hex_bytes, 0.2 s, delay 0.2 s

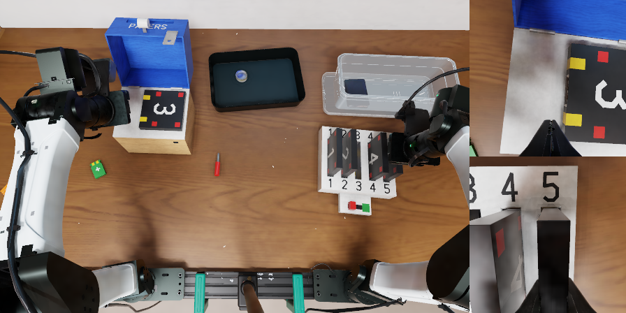R 395 687 238, 5 98 19, 99 -3 -11, 14. L -254 594 316, 9 86 50, 99 -13 5, 0. Camera 786, 0 95 32, 100 0 0

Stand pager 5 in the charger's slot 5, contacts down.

7FE8068007FC7FA7F6B4E7F680988B7FF7EC7ECFFF
